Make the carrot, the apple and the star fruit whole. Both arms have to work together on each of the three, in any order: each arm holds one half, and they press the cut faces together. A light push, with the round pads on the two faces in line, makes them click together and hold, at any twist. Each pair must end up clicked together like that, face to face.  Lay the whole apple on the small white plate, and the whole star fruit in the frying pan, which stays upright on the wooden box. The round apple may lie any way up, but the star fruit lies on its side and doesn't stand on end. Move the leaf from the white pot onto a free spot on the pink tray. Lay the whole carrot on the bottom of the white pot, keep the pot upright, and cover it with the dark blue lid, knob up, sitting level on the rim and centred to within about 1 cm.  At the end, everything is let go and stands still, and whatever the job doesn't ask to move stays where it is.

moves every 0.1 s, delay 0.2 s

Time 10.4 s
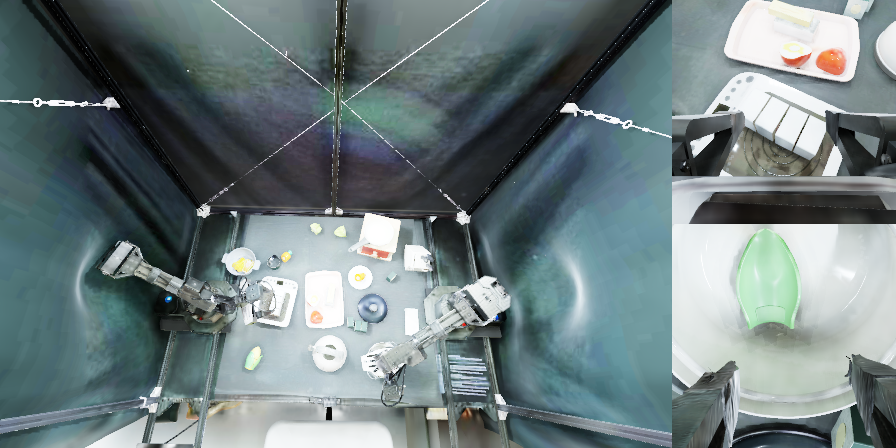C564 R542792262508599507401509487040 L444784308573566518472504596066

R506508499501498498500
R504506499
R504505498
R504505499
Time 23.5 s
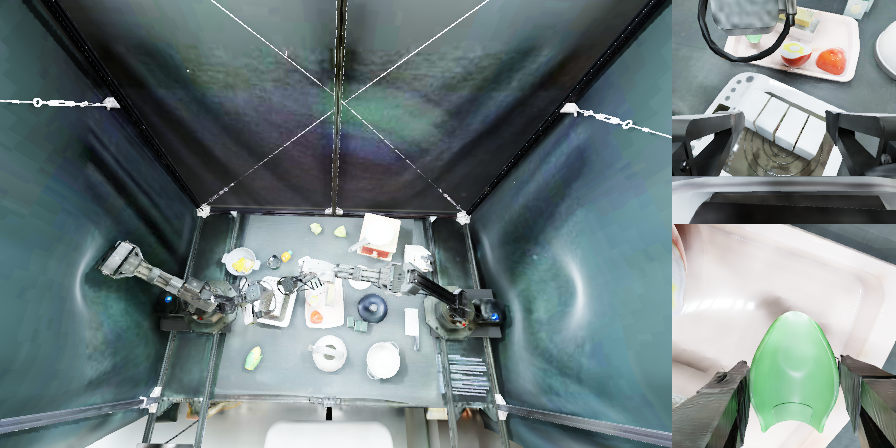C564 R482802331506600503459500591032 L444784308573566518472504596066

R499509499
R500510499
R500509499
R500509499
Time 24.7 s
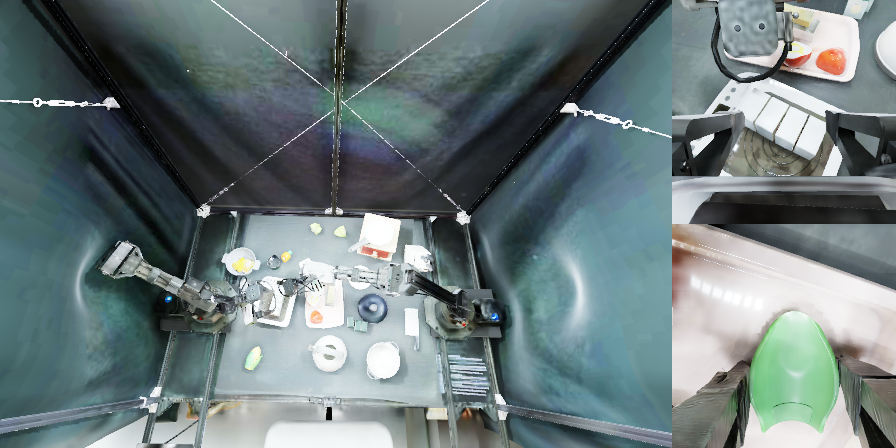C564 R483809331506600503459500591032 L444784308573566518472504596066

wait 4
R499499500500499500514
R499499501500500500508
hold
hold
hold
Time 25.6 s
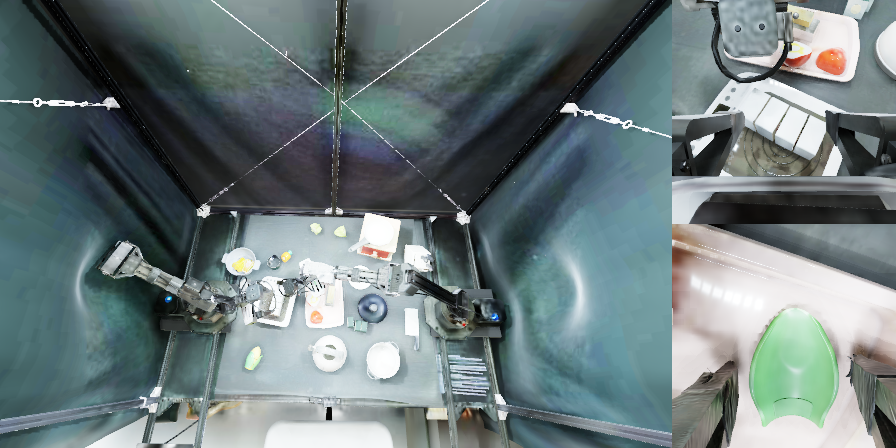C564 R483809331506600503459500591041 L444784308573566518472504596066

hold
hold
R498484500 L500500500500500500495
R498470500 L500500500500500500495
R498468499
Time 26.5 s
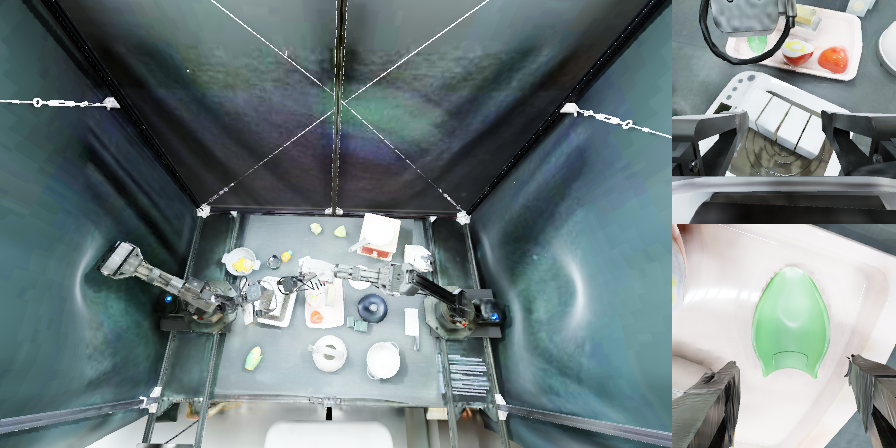C564 R484800332508600504459500591040 L445784309571568520470502595057

R533472503507501504505 L509493525502488508495
R535475502508501504500 L509493525502488508500
R538482501508501504500 L508494525501489508500
R541488500507500504500 L507495525500489509500
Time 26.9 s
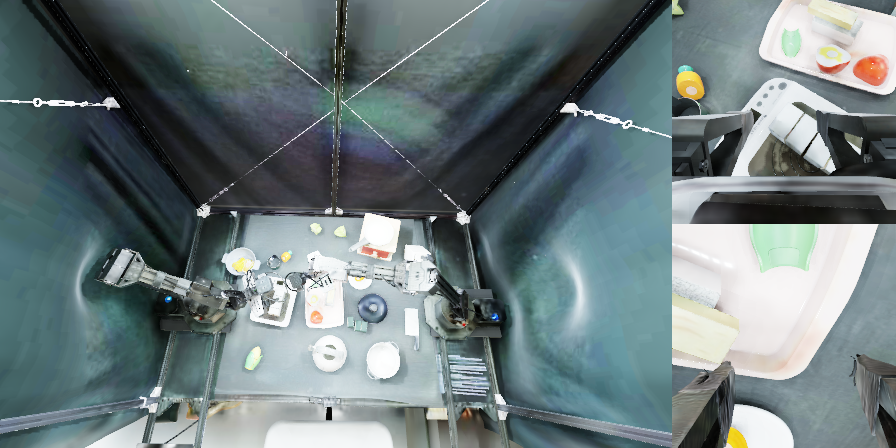C564 R492789334504599511462491592044 L447783317559574533458494590051

R541493499506499504500 L506495525499489509500
R542498499506499503500 L505495526498488509500
R543501499506499503500 L505496526497489509500
R542504498505498503500 L505496526497489508500
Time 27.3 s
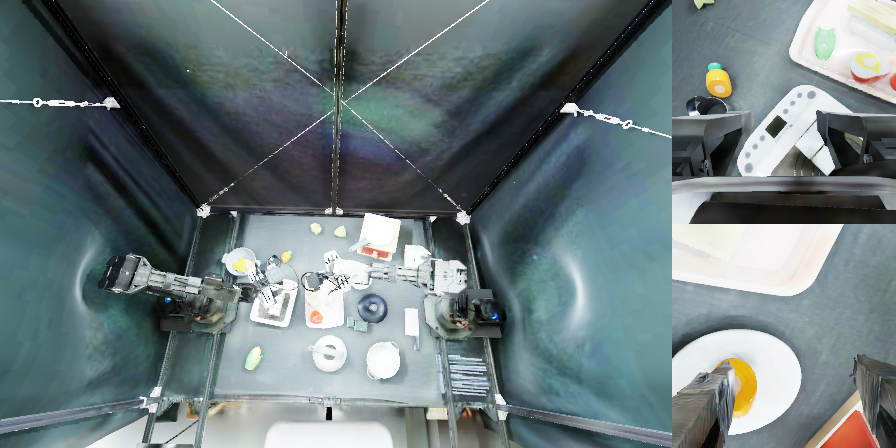C564 R506784334499598519463482591044 L449782326545580540448487584051

R542508497505497502500 L505496527496490508500
R542512498504498502500 L505497527495490508500
R541515497504498502500 L504498526494490508500
R532525500503498502500 L504498531492490509500
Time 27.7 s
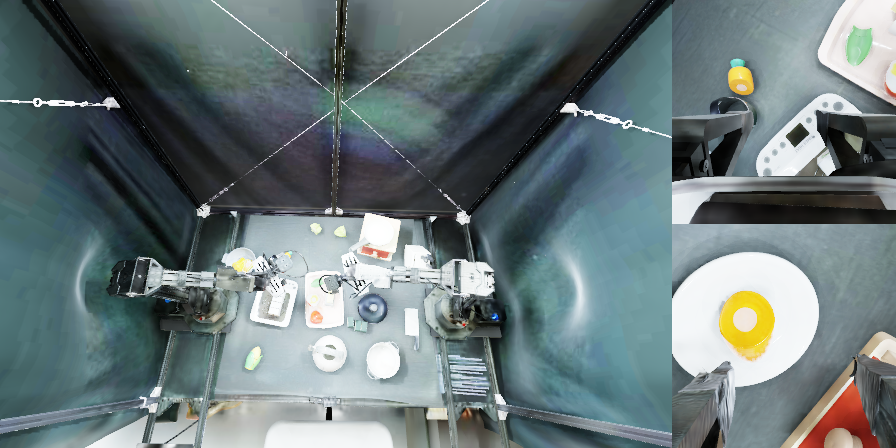C564 R518784335495597525463475589044 L450782334531586541441483579051

R523536504502498500500 L504499537489489510500
R514529504 L503499527492491505500
R509518503 L503500528491492504500
R507511502 L505502531488493504500
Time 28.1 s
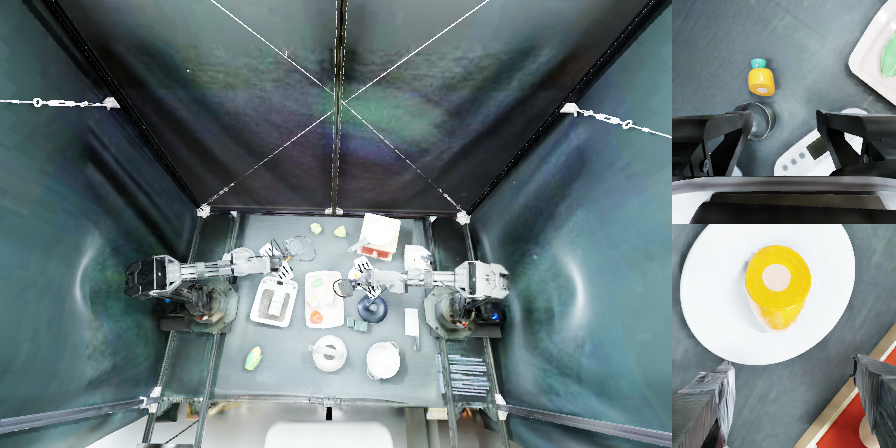C564 R529791334490595529461470587044 L451784345512593534435482574051

R506510501 L502500529490493503500
R506509501 L501501531490493500500
R506508501 L503502529489495499500
R506509501 L502503530489495499500
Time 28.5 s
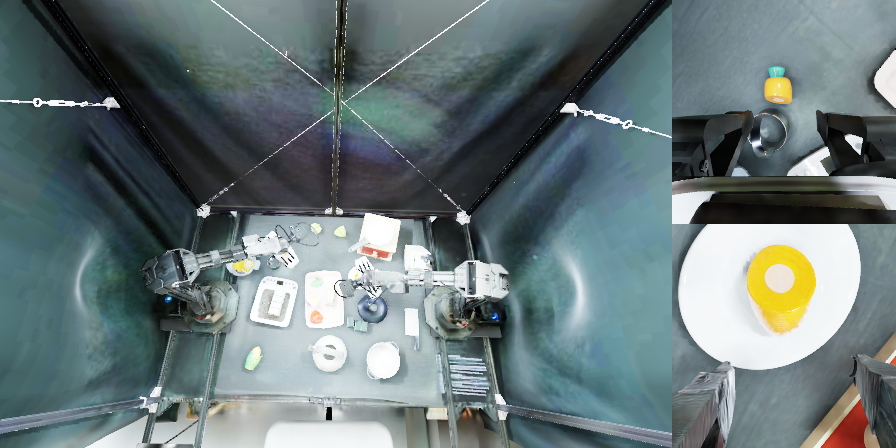C564 R530793335490595529461469587044 L452787354504597522431486571051

R506509501 L501500523493495498500
R506509501 L503501515496497497500
R506509501 L503504510498498497500
R506509500 L503504509499499497500
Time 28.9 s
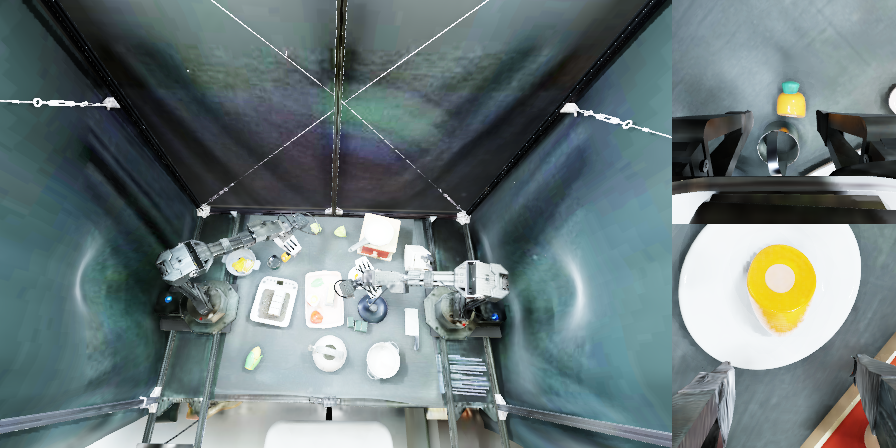C564 R530793335490595529461469587044 L451790363501599510428494569051

R506509501 L503502509500499497500
R506509501 L502500508500499497500
R505508501 L502500508500499497500
R505509501 L502500508500499497500
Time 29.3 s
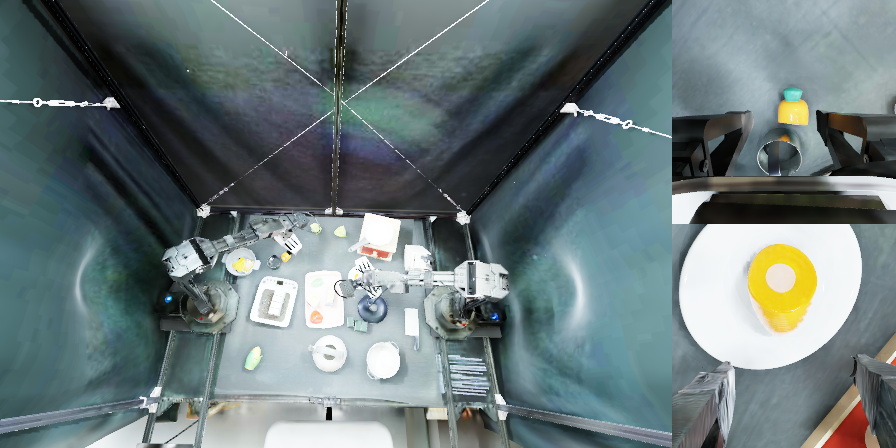C564 R530793335490595529461469587044 L452794364501600507427496569051

R506509501 L502499508501498497500
R505509501 L502498507501499497500
R506509501 L503495506501499497500
R506509501 L502493505501499497500
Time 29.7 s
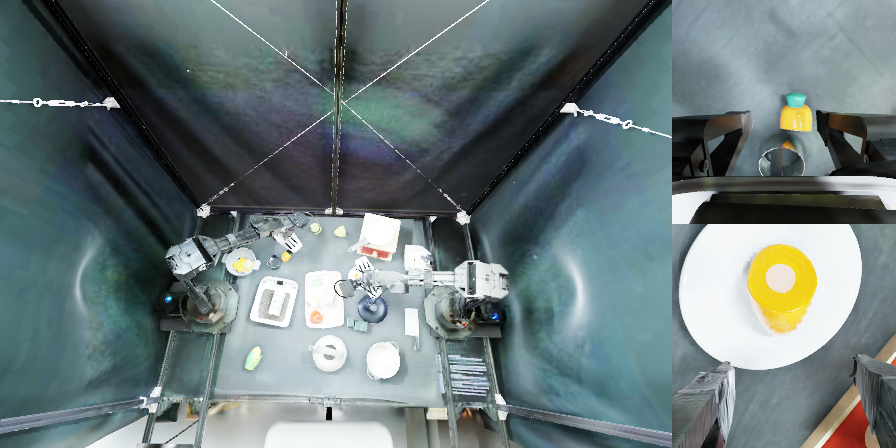C564 R530793335490595529461469587044 L452797365502600505427497568051

R505508501 L502493504
R506509501 L503492504502499497500
R506509501 L502492504502499498500
R506509501 L502492504502499498500
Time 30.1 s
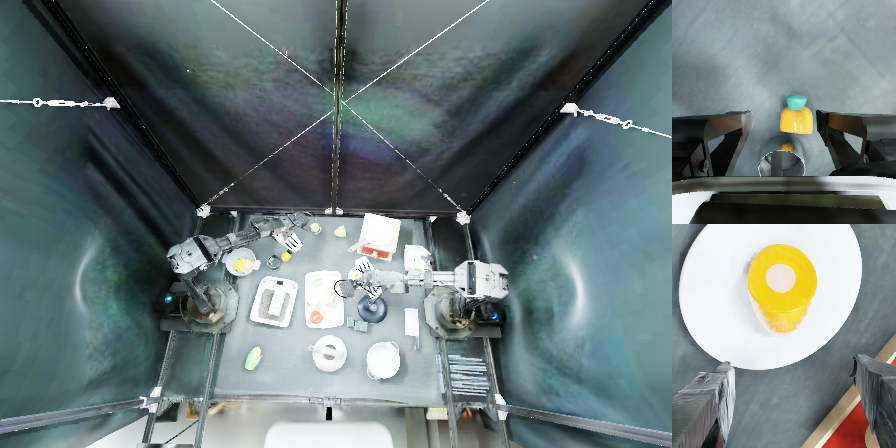C564 R530793335490595529461469587044 L452797366502600505427498568051

R506509501 L502492504
R505508501 L502492503
R506509501 L502492503502499497500
R506509501 L502491504502499497500
R506509501 L502492503
R506509501 L502492503
R506509501 L502491503
R506508501 L502492503
R506518505498498496500 L501499494502499497500
R506528508497496494500 L501506486502500496500
R506526507497497495500 L501504486502500497500
R506525506498499496500 L503505490503500497500
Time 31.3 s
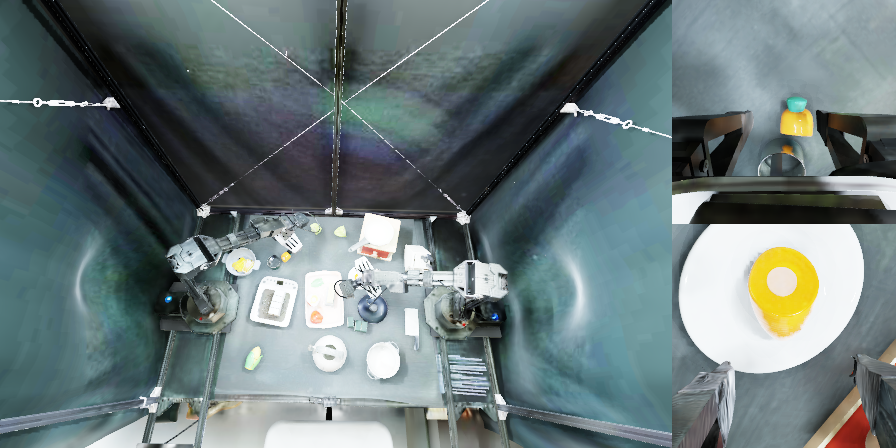C564 R530795335490595528459470586044 L451799365502600506427498568051

R506524505498500497500 L503507495503500497500
R505524504499499497500 L502508498502500497500
R506522504499500497500 L501508498
R505519503499500497500 L501507499
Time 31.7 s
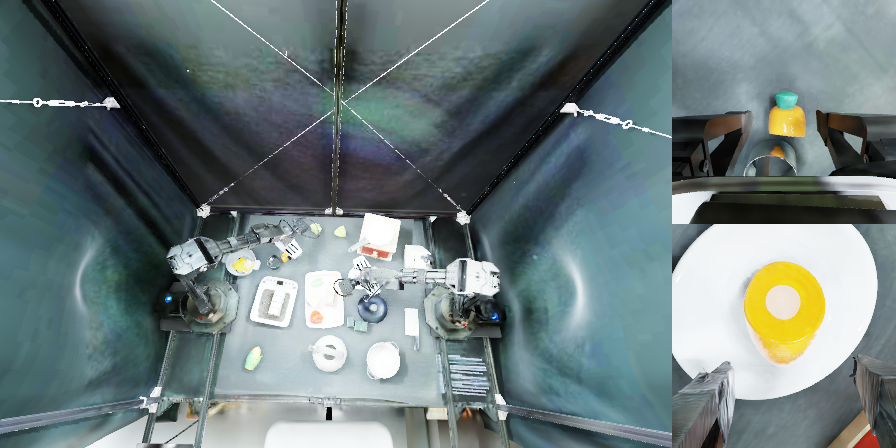C564 R529801338491596526457473586044 L452803362504600507427498568051

R506517503499500497500 L501506499
R506515503 L500504499
R506515502 L500503499
R506515501 L501504499
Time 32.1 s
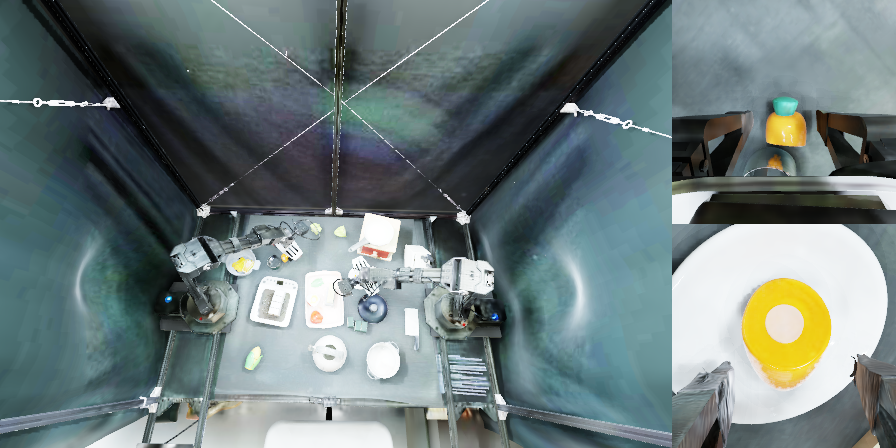C564 R529804339492596526457473586044 L452807362504600507427498568051

R507516502 L500504499
R507513502
R508511501
R508509501 L501497500
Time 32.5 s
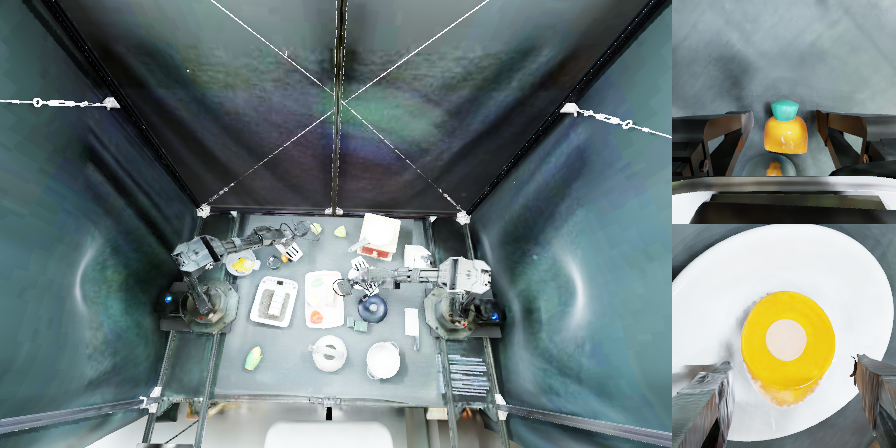C564 R528807339492596526456473586044 L452810362504600507427498568051

R507509500 L500496500
R506507500 L501496500
R506505500 L501496500
R505505499 L500496500
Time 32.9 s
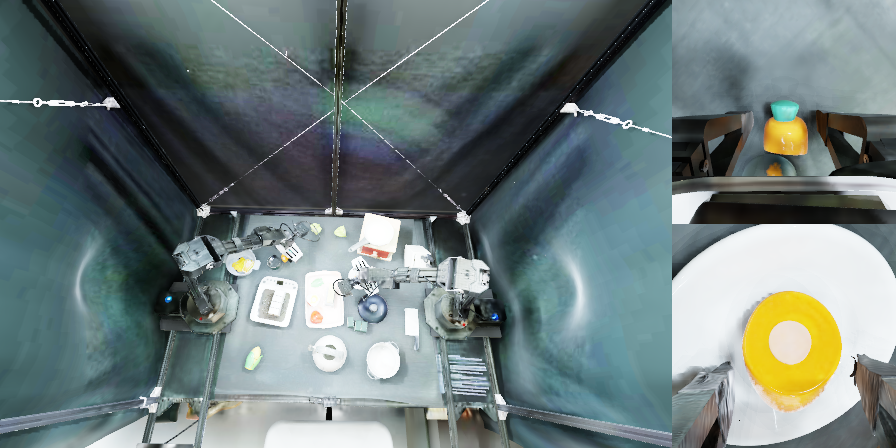C564 R529808340493596525456474586044 L452810362504600507427498568051

R505505500 L501495500
R506505500 L501496500
R506506500 L501495500
R506506500 L501496500
R505505499 L502496501
R505505500 L502495501
R505505500 L501496500
R505505500 L501495500
R504503499 L500496499
R504500498500500499500 L499497498
R503500497 L500497498
R503500498500500499494 L501495500501500498494
R502500498500500500494 L500495500501500499494
R503501498500499499488 L501495500501500499488
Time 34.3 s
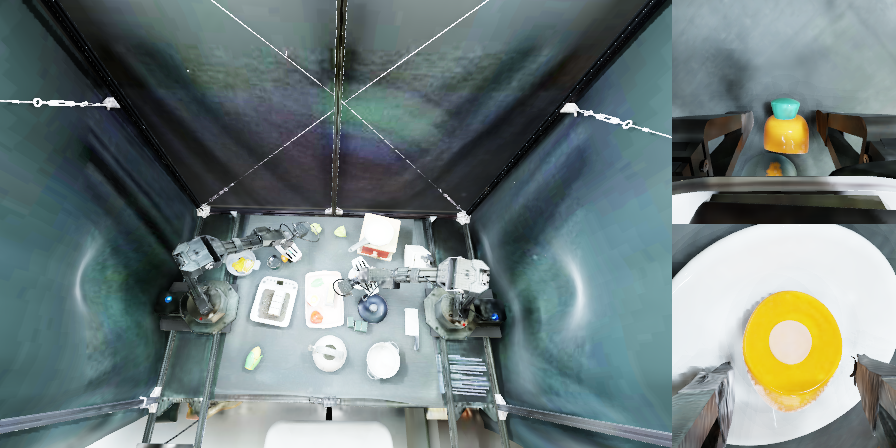C564 R529808340493596525457474586044 L451811361504600507427498568051

R502500499500499500488 L500496500501500499488
R501499498500499500488 L501495500501500499488
R501499498500499500488 L501495500501500498488
R501499498500499500488 L501496499501500499488
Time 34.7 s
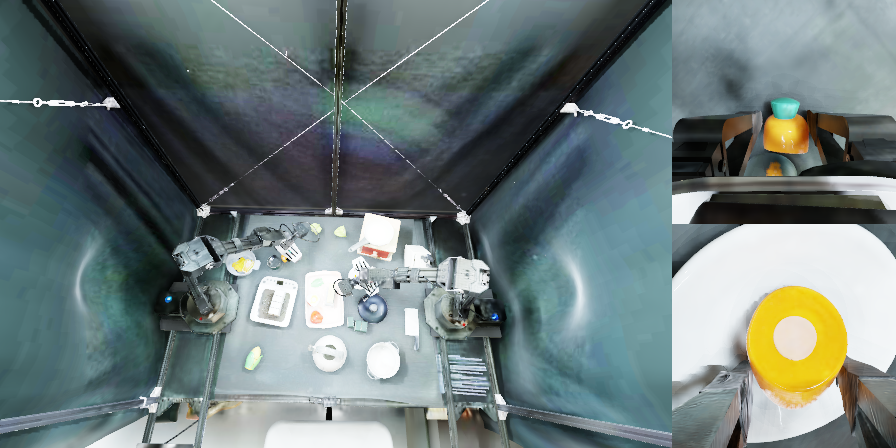C564 R530808339493596525457474586029 L451811361504600507427498568035

R501499499500499500488 L501495500501500498488
R501499499500500500488 L501495499501500499488
R501499498500500500494 L501496499501500499488
R501499499500499500494 L501495500501500499494
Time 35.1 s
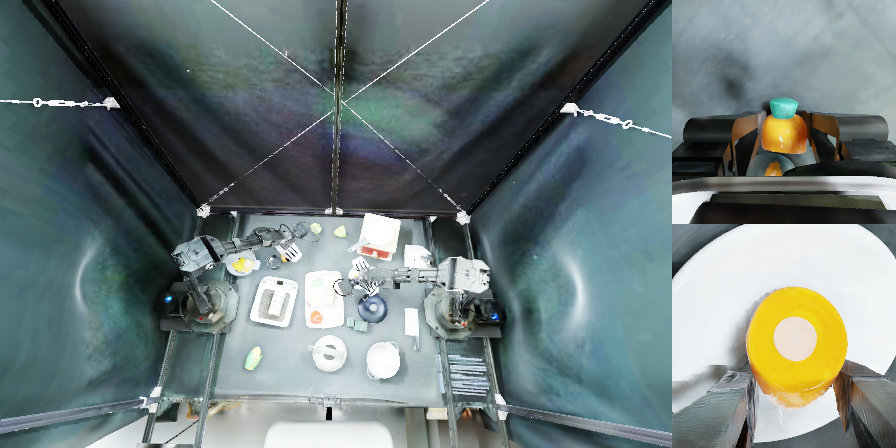C564 R530808339493596525457474586025 L451811361504600507427498568028

R501499499500499500494 L501496500500500499494
R501500498500499500504 L501495500500500498494
L501496499500500499504
L501496500
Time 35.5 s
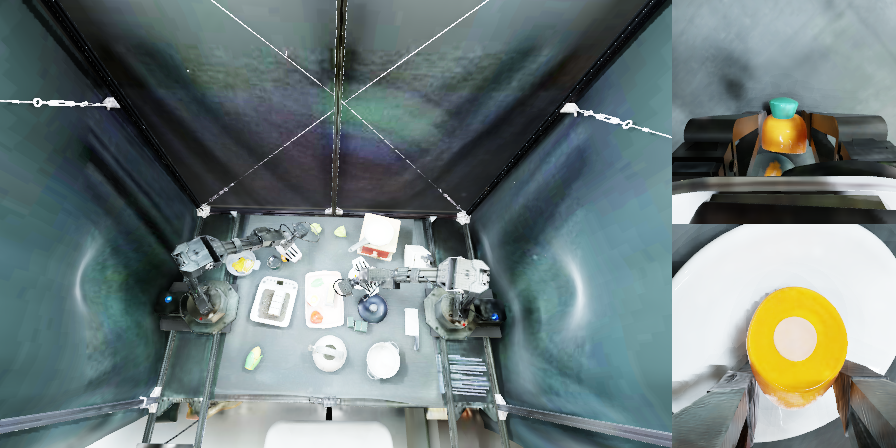C564 R530808339493596525457474586025 L451811361504600508427498568028

L501496500
L501495500
L501495500
L501495500
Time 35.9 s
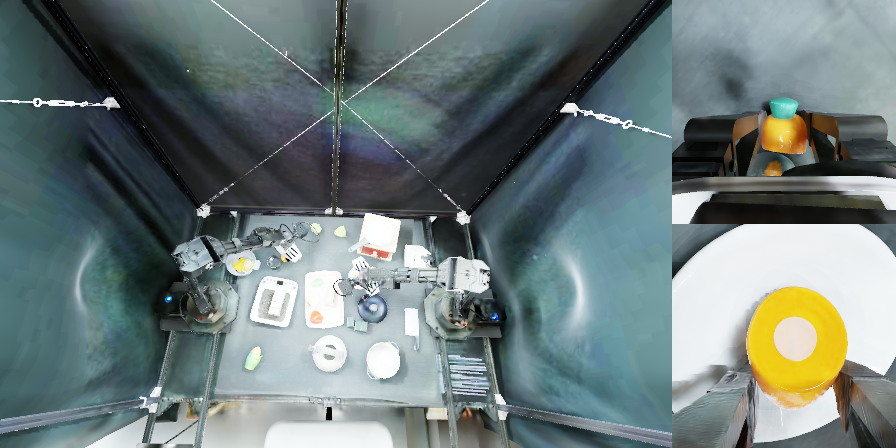C564 R530808339493596525457474586025 L451811361504600507427498568028

L501495500
L501495500
L501495500
L502496501
L502496501
L502496501
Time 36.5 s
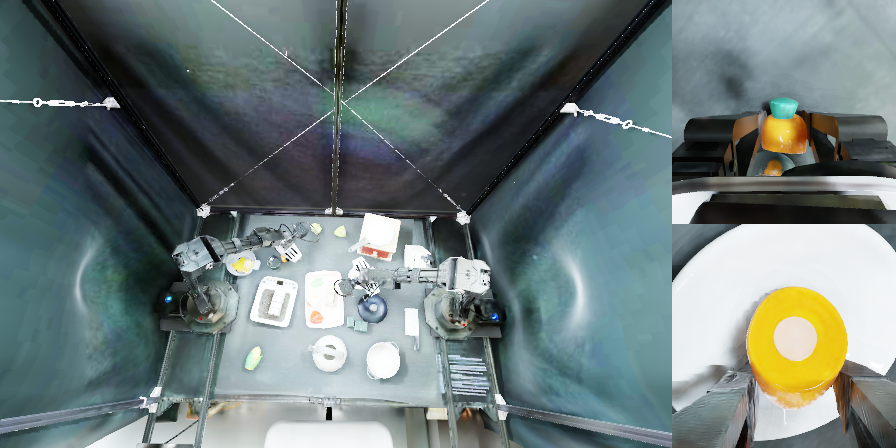C564 R530808339493596525456474586025 L451811361504600507427498568028

L502496501
R503486496497500499500 L502476501
R506471492493501498500 L501457501502500499500
R507473487489501498500 L499449503506501501500
R504480485487501499500 L496452504509503503500
R505489485485502499500 L495454504511504505500
R502492491490502500500 L497469503508503503500
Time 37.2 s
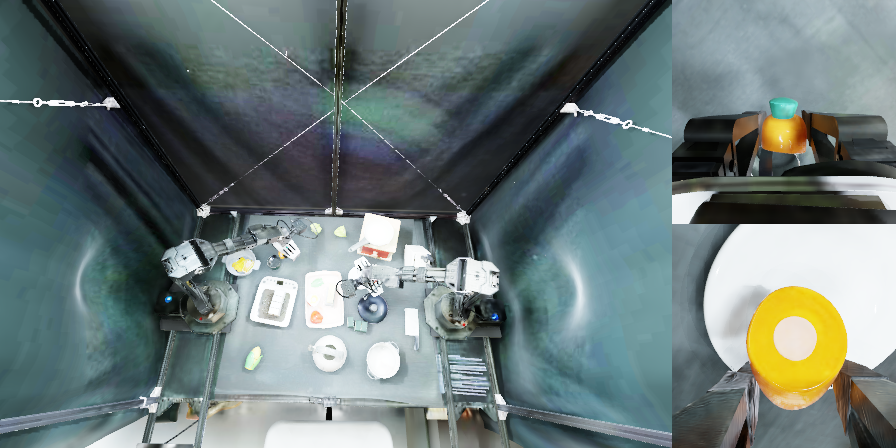C564 R533801334496599516453484587025 L450799361503599510427495568028

R500491489489501501500 L496469505511502503500
R499490484486500501500 L492465508514501505500
R499490484485500501500 L493464508515502505500
R495488483484500503500 L494461508516501504500
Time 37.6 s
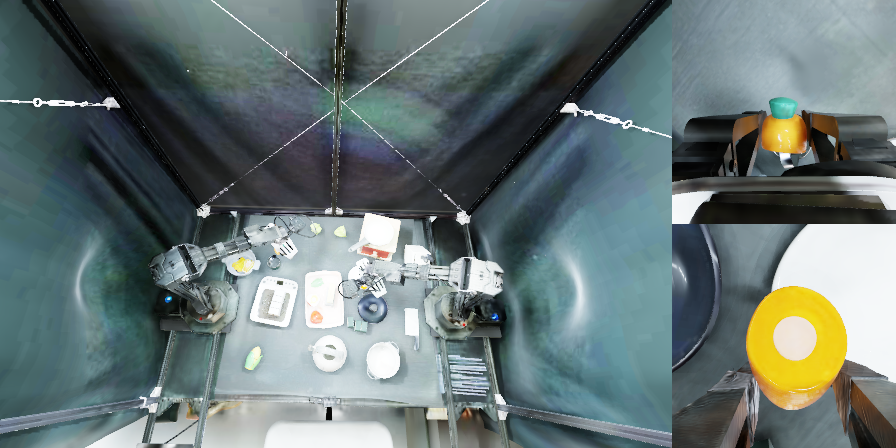C564 R535799328497600501452498588025 L447787362497598521430483569028

R493487480483499505500 L493459509518500503500
R493488483486499505500 L494465509515500502500
R489485482484498506500 L496464507518499502500
R484483479482498508500 L498460508521498502500
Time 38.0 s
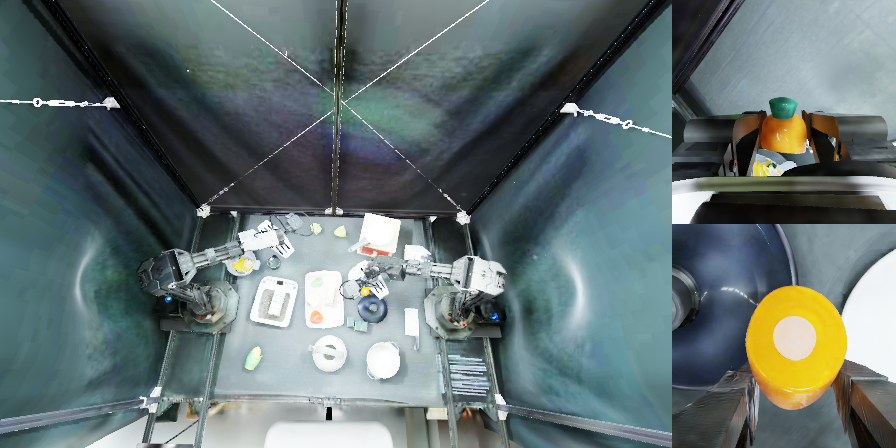C564 R535797321495598482450513585025 L444775364493592539432467565028

R478480478480497511500 L504458504523498500500
R475479479479497512500 L508460502524498498500
R471478482480497513500 L513464499524498496500
R469478483480498514500 L517467496524498494500
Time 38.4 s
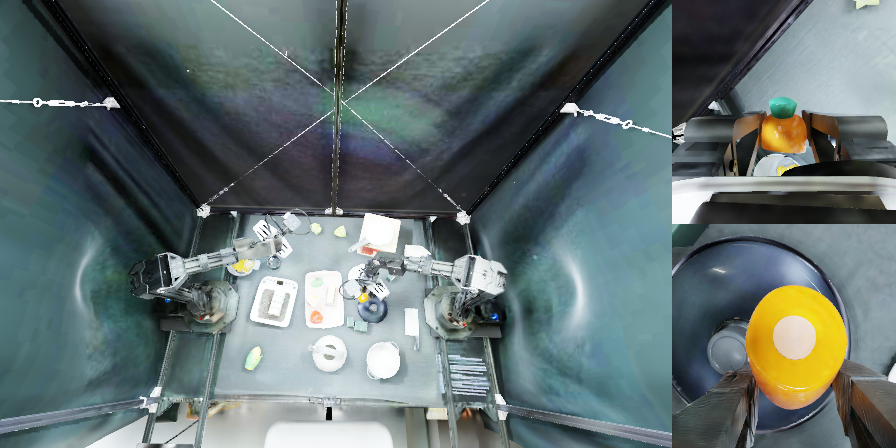C564 R531792313489593464444524579025 L442764365490582556431454555028

R465478486481498516500 L522471492523499492500
R463476489482498517500 L525474489522500491500
R460475493483499517500 L529478485521502489500
R459475496484499518500 L532482482520503488500
